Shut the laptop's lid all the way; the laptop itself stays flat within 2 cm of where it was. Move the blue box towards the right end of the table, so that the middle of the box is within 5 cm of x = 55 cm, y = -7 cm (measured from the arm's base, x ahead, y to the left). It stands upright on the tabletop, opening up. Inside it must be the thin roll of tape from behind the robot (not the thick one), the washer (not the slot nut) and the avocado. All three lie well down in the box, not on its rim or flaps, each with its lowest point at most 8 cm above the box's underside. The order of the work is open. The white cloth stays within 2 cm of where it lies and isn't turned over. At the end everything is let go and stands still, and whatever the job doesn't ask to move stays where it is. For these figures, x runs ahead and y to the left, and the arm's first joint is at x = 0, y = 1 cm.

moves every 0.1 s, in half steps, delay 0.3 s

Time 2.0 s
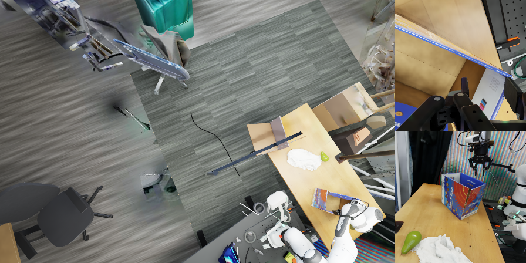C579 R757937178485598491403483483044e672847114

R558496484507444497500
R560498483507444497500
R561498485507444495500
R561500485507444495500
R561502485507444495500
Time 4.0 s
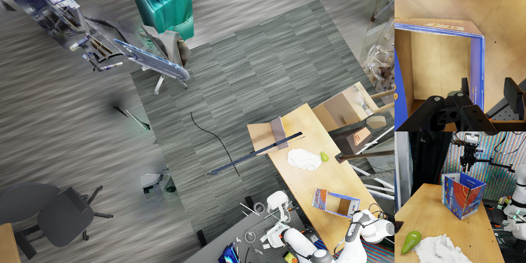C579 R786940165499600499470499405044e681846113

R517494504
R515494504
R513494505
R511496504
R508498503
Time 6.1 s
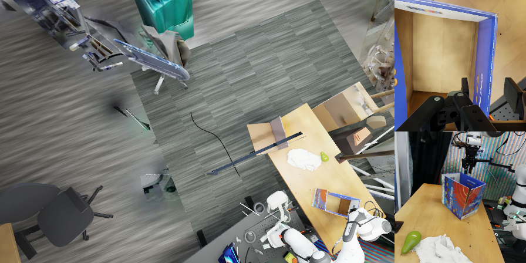C579 R780943169498600500473500404044e679846112

R471526499498506494500
R475520498498504494500
R477518497498504494500
R479516496498504494500
R479516496498504494500
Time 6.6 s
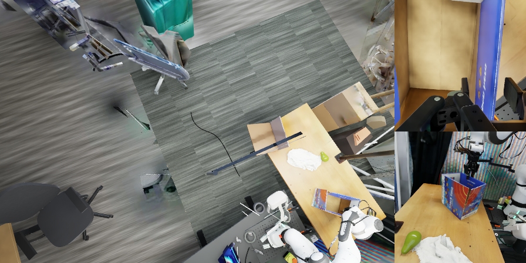C579 R775950170498600501472500404044e678847110

R479518496498504494500
R481514495
R482508494498504496460
R484504494498504496460
R487500495498504494460
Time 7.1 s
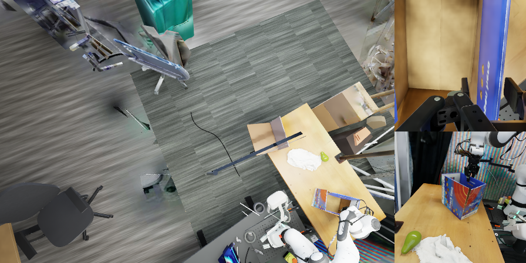C579 R773953171498600501472500404044e678847110

R487500495498504494469
R487500495498502494478
R489500494498502496488
R491500495
R497500497
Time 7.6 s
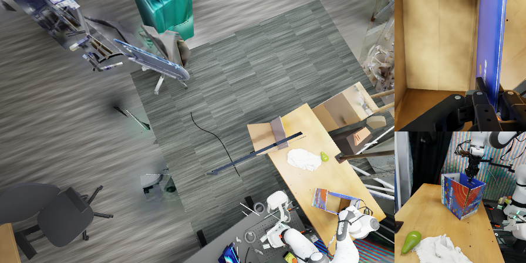C579 R772954171498600500471500404008e677847110

hold
hold
hold
hold
hold
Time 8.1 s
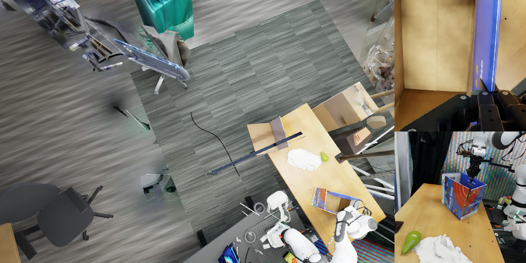C579 R771954170500600500470500405004e675847108

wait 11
R500474500500502500497
R500448500
R502432499500520500497
R503422501500536500497
R503436501502548499497
R499452503504554500497
R497466503504556500497
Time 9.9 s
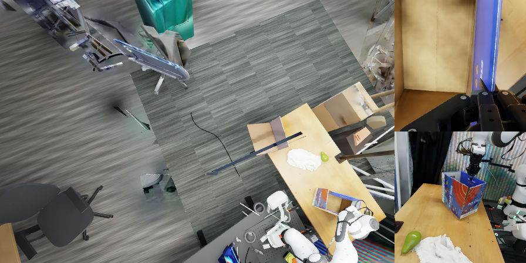C579 R772950170500600499466499406004e675847109

R495474504505558502497
R496476506505558502497
R499476507505558502497
R503478507503558503497
R507478510503558503497
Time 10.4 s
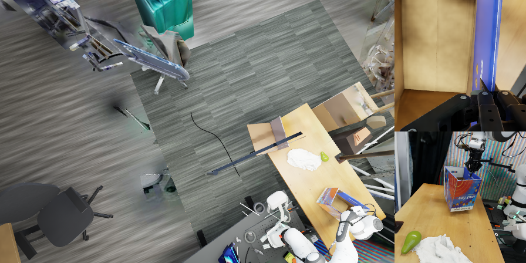C579 R773945169501600498440499420004e673847110

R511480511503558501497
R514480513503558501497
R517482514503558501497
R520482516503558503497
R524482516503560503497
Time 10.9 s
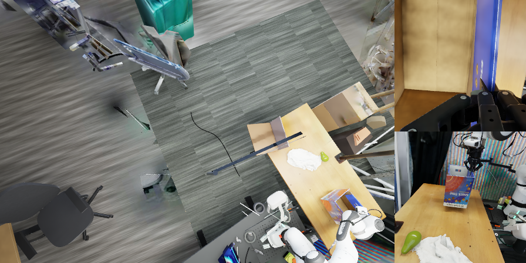C579 R774944169501600499414500448004e673847112

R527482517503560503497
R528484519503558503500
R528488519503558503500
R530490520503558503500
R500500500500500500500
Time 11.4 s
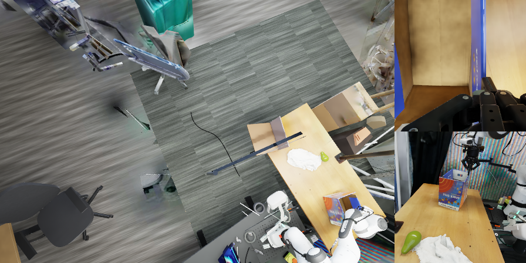C579 R778943171501600499402501478000e675846116

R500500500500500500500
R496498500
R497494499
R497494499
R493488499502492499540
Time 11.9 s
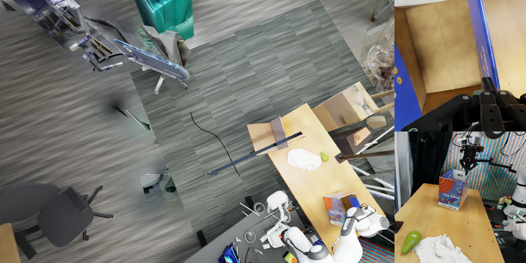C579 R781944172500600499400500498000e678846119

R488484498502482499540
R481480497504474498540
R477476497504468500532
R472484497504468500523
R470494496504468500514
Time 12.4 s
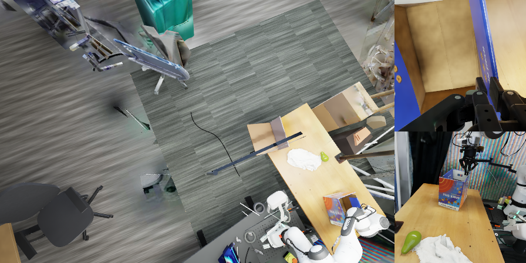C579 R781944172500600499400500494017e678846119

R472516497503476501505
R477530497503484501500
R484538498504492500500
R489528500504494498500
R494524502504496498500
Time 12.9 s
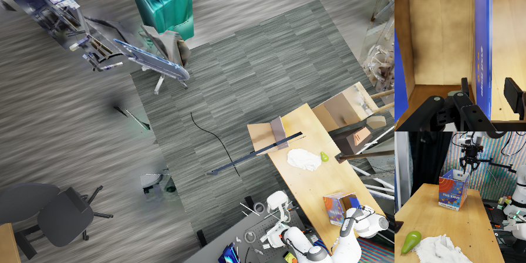C579 R779944172500600499402500478045e676846118

R497520503504496498500
R498520505
R497520503
R497520503
R498520505
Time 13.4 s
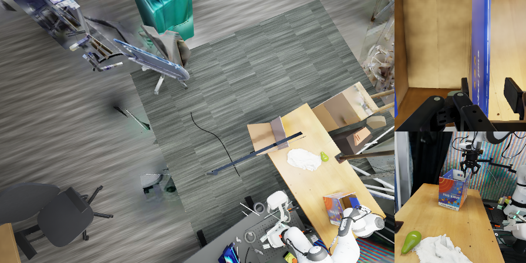C579 R778949171500600499403500477045e677846118

R500518504
R500512504504496498460
R500506504504496498460
R498500505504496498460
R498498505504496498469
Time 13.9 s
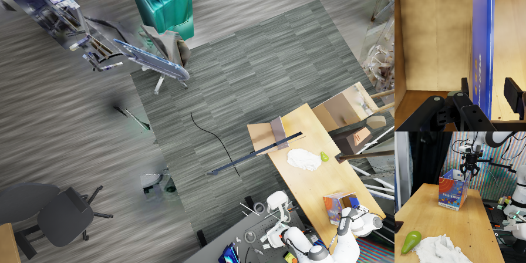C579 R778953171500600499403500477045e678846119

R497498503504496498478
R497498503502496499488
R496498502
R497496499
R497496499
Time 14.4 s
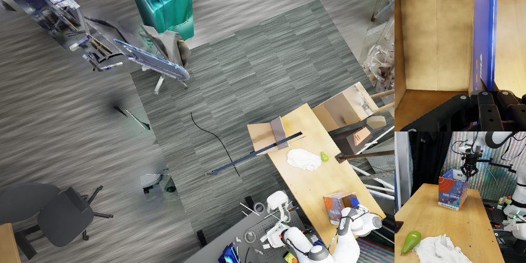C579 R778954172500600500403500476003e678846119

R497496499
R497496499
hold
R502496499
R502496499
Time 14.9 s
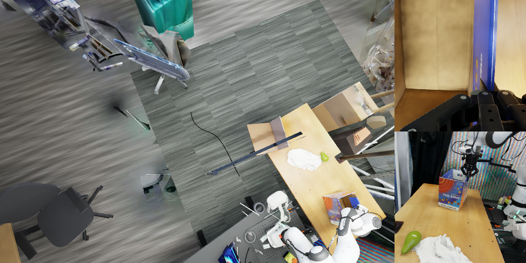C579 R777954172500600500403500475003e678846118

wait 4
R504476500500506500497
R507454501500510500497
R515446504501526502497
R520446507499540503497
R523462508499548503497
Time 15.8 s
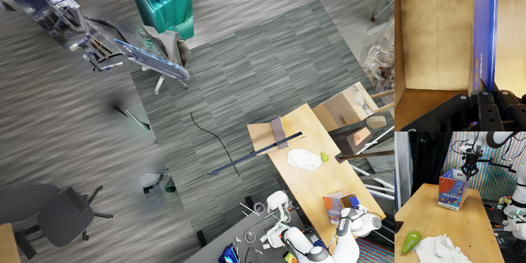C579 R778953172501600501403501475003e678846118

R526478511500552504497
R529490512498554505497
R532496514499556507497
R538500517499558507497
R541502519499558509497
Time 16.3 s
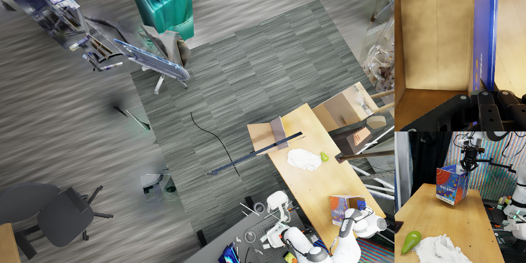C579 R781945173503600502400503498003e677846118

R544502521499558509497
R545504520499556509497
R547504519499556509497
R549506518501556508497
R551506517501558508497
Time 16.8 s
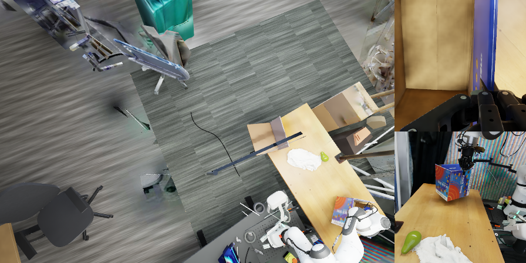C579 R787944174504600501405504532003e681845122

R553508517501558508497
R555510516501558508497
R556510515501556508497
R552520515501550508497
R545528513499544509497
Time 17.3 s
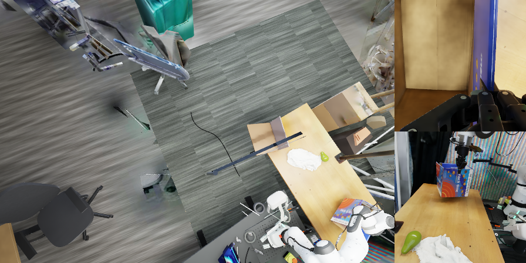C579 R796944175504600500422503562003e688846126

R537532515499536509497
R528530514501528508497
R520528516502518506497
R514526513502512506497
R510526513502508506497
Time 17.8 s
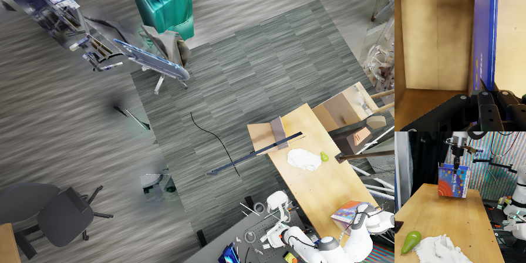C579 R803947175503600499441503580003e695846130

R510526513502506506497
R508528514503506503497
R508526514503506503497
R506522513503506503497
R502518510504506505497
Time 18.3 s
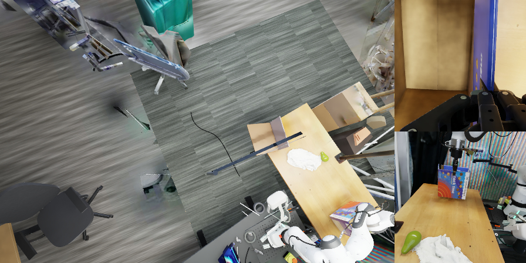C579 R804950175502600498444503583003e698847132

R502514510504504505527
R502514510504504505527
R502512510502504504525
R501512508502504504515
R503510507502502504506
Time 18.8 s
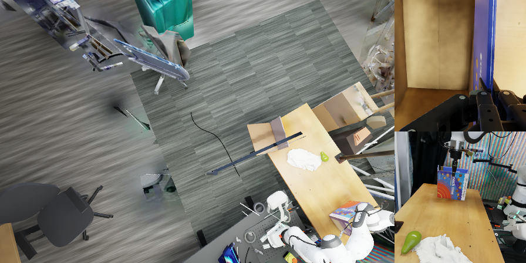C579 R805952175502600499445502583010e699847133

R504506505
R505502502
hold
hold
hold
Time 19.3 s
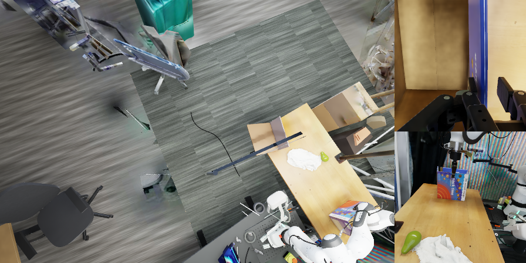C579 R805954176500600500446500584030e700848133

R496498500
R495498498
R495498498
R495498498
R495498498
R495498498
R497498497
R497498499
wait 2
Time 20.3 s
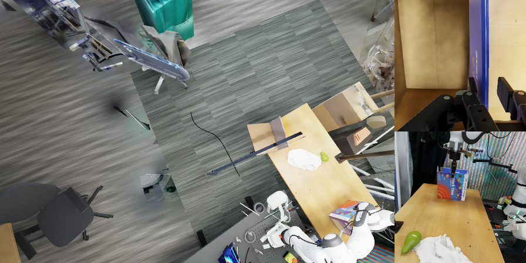C579 R806954177500600500446500584030e700848134

R497472499
R499446498
R496402502
R495368504
R476388525503502501470
R460422548506502504470
R444460563507504506474
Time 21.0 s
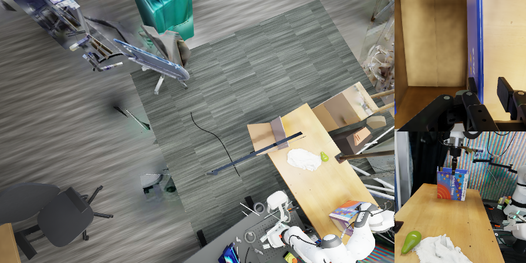C579 R805945177499600500446500584030e698847133

R439494572508506508483
R438512574506508508493
R436520573508508509500
R450520552505508507500
R448520551505508507500
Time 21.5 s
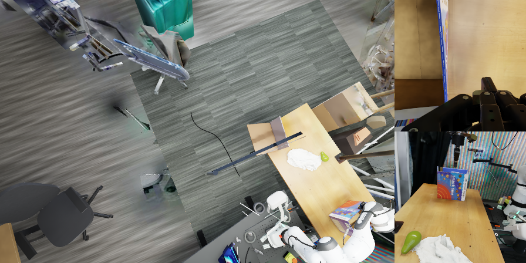C579 R797932186496600505445494583000e693846131

R444520552507510506500
R437522562508510508500
R449518548506508504500
R449518552506508504500
R447520555508510503500
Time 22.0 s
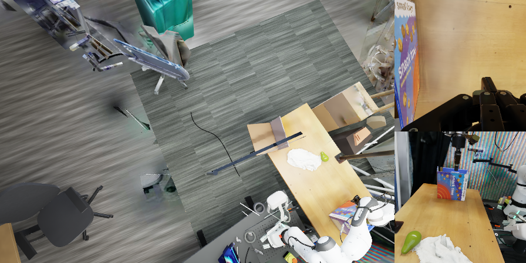C579 R787934198490599510446486583000e692846132

R441522565509510505500
R454520550507510501500
R453522553507510501500
R450522556508510503500
R442524564509510505500
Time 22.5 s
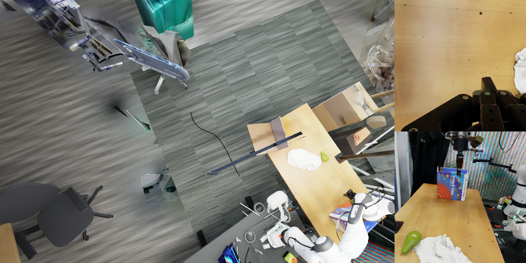C579 R776936209484598514448479583000e690846132

R454520550505510502500
R455522552505510502500
R453522557508512503500
R445526565509512505500
R457524551506510504500
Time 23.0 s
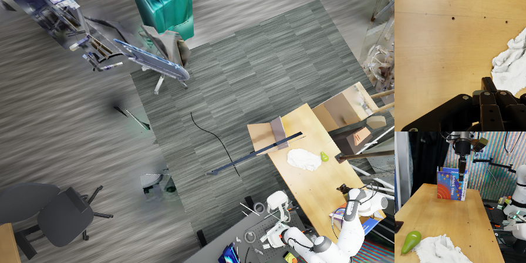C579 R766939220480596519450473582000e689846133

R457526553506510504500
R455526558506510504500
R448530568507512506500
R460528554504510505500
R459530557504510505500
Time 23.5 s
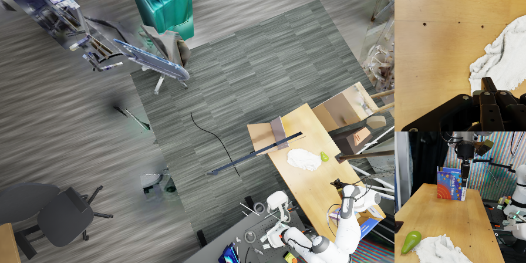C579 R756940231476594525453467582000e689846134

R459530561506512504500
R451532569507512506500
R461530556504510505500
R459530557504510505500
R458530559505512507500
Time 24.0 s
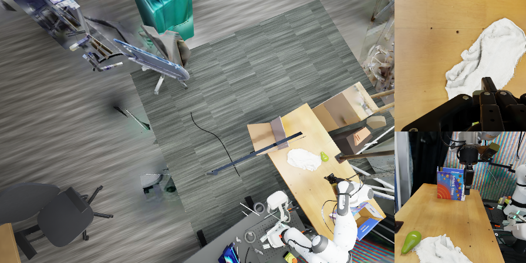C579 R746942242472591530456461580000e689846136

R451530569508512508500
R463528555504510505500
R462530558504510505500
R459530561505510507500
R453530572508512508500
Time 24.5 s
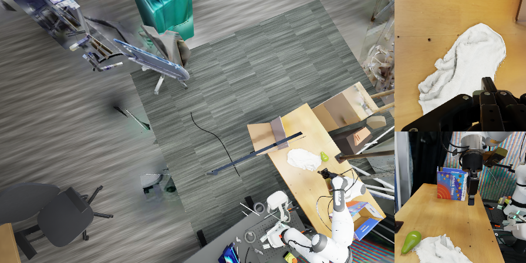C579 R736945253468588535459454579000e690847140

R462528560504510505500
R462528564504510505500
R460526569505510507500
R456526580505512507500
R467526566502510506500
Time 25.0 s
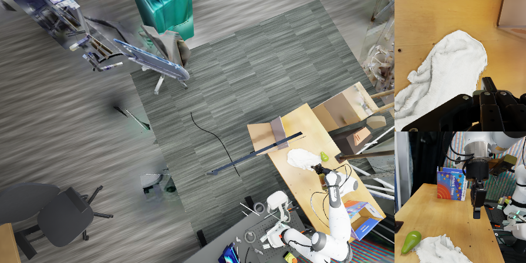C579 R726948262465585539462449577000e691848143

R466528569502510506500
R464530574502510506500
R459530583505510507500
R467528571502510506500
R469530574502510506500
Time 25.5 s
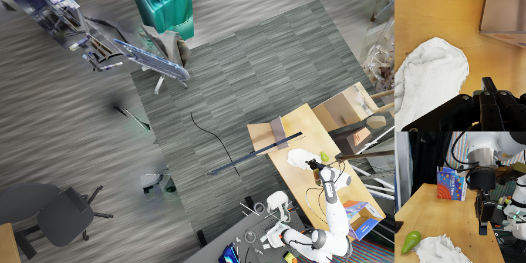C579 R716950274462582543465444575000e692850149

R468532579502510504500
R463534587502510504500
R471532574502510504500
R470534578502510504500
R473534583501510502500
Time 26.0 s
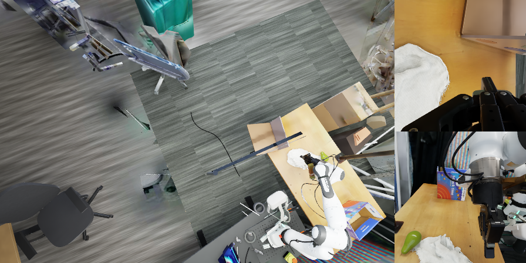C579 R709952284460580546467441574000e695852155

R468536592499508503500
R475534578498508501500
R476538580497508499500
R475540585497508497500
R470542593497506497500
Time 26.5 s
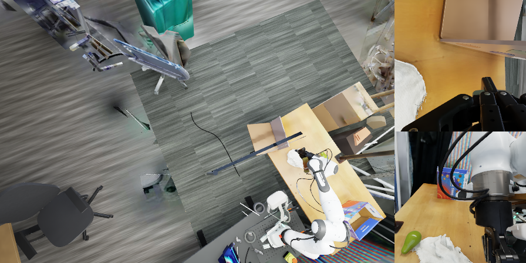C579 R700956298458577548470439573000e698857164

R477538579497506497500
R467538560498506496500
R457536542498508496500
R439532524498508496500
R423526513498506494500
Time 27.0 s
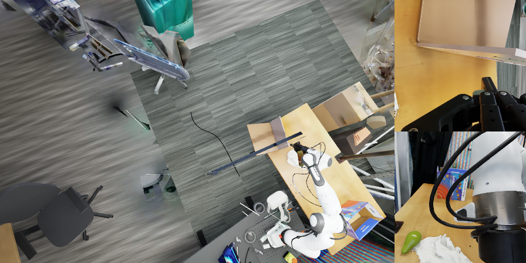C579 R693959310458577548470439573000e699864173

R415528506498506494500
R410534499496506495500
R413538494497506497500
R416556488497504497500
R421574484495504498500
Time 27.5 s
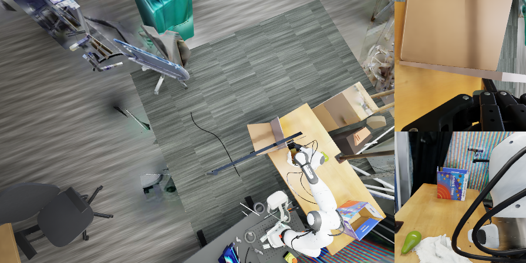C579 R681961315458577549471438573000e696866177

R433578481495506498500
R443594483495506498500
R451604482496506500500
R461602484497506499500
R472610486
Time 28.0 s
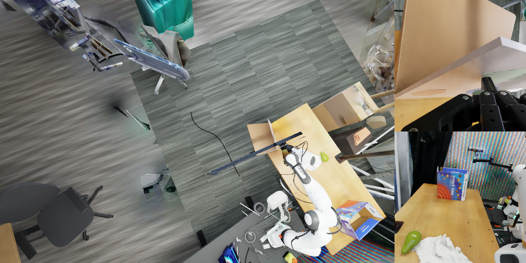C579 R667968313459577548470438573000e693867179

R482610488
R490606491
R494584492
R492572492
R491560493
